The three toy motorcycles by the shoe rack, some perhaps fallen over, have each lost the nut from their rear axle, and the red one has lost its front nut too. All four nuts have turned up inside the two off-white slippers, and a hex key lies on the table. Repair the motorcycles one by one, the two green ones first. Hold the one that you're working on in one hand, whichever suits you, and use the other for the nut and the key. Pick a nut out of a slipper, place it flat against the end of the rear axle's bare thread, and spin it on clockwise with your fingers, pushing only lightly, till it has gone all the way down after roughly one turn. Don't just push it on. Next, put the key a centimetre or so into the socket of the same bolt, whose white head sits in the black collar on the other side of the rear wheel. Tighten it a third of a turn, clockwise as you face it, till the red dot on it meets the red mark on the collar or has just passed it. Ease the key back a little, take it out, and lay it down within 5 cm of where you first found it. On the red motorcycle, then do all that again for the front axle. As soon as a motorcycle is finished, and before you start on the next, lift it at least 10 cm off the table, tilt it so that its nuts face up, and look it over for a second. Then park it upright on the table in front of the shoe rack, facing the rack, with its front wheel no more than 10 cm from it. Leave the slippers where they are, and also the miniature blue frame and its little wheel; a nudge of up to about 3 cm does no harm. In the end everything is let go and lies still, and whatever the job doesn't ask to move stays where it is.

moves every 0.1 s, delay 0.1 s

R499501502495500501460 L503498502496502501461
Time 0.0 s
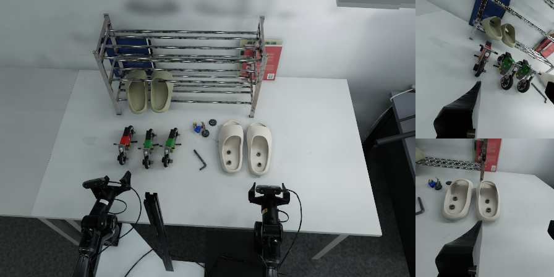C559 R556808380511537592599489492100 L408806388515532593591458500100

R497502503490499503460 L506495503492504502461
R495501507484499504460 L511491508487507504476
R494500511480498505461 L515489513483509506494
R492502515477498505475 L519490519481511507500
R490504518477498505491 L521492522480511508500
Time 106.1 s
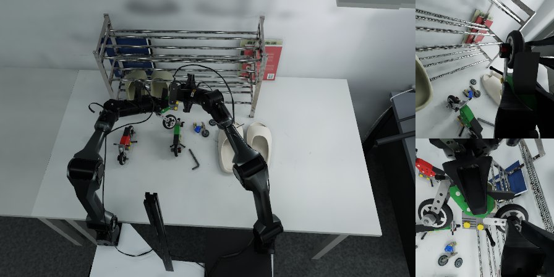C559 R468757457444551565517430570016 L459768449583535543556449435023

R499504503465531542500
R499504502462533546500
R499504502461534547500
R500504501461534547500
R500504500461534547500 L501499498
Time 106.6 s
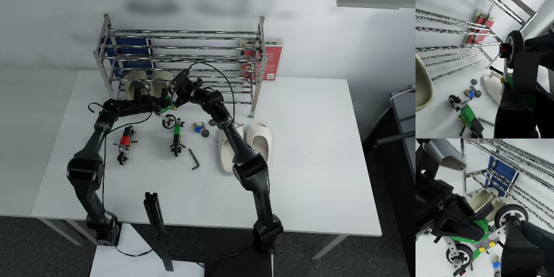C559 R468757458444551565572492568016 L459768449583535544556449435023

R500504499461534546500 L501499498
R501504499461533546500
R500504499461533546500
R500503499462533546500
R499503499462534546500
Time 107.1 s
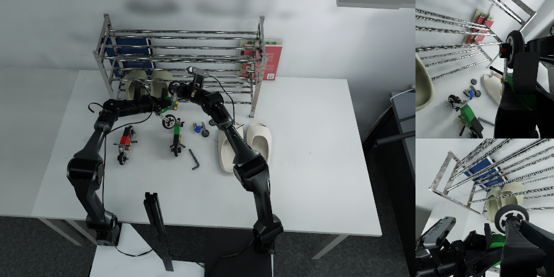C559 R468758458444551565573567510016 L459768449583535543556448435023

R499502499462534546500
R499502498462533546500
R499502498462533546500
R499501498462533546500
R499500497474522531518
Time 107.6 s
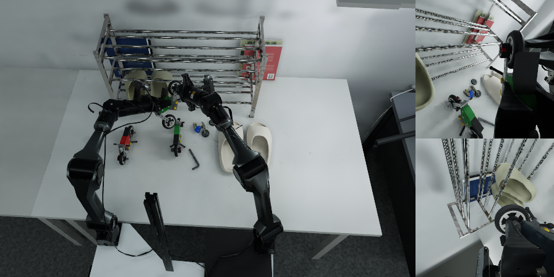C559 R468758458444551565508581443016 L459768449583535544556448435023

R499498496487511516518
R502496494496503504509
R505494493 L500502501
R511489486 L499502502
R516483479 L499502502
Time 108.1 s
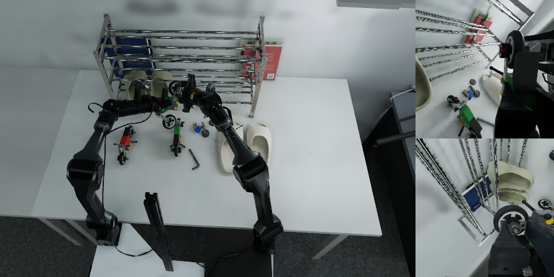C559 R469758457444552565483569430033 L459767449583534543555448434023

R512485483 L499502502
R507489490 L499502502
R504496496 L499502502
R503500498 L499502501
R503499498 L499502501
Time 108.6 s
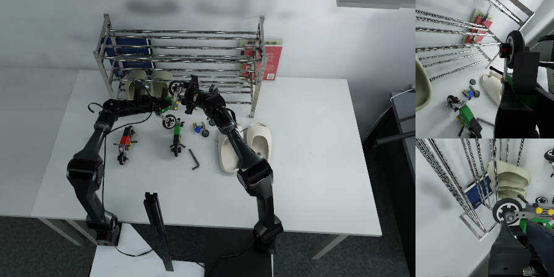C559 R471754452444552565483569430033 L459767449583534543555448434023

R503497498 L500502501
R503497499 L499502501
R502498499
hold
hold
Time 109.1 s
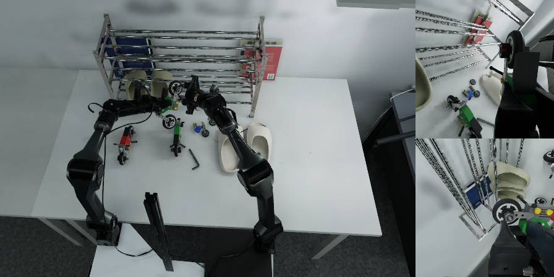C559 R472754452444552565483569430033 L459767449583534543555449434023

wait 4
R504497496
R508493491
R507500485502497496493
R504509481505493492493
R501522479507489487500
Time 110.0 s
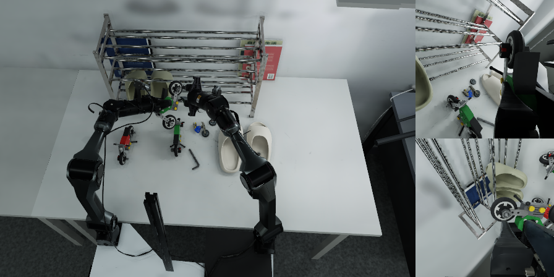C559 R475754448444553564487570430028 L459767449583535543555449434023

R498528480510486485500
R498531480512485484500
R498532479513484484500
R499531479514485485500
R500531479515485485500
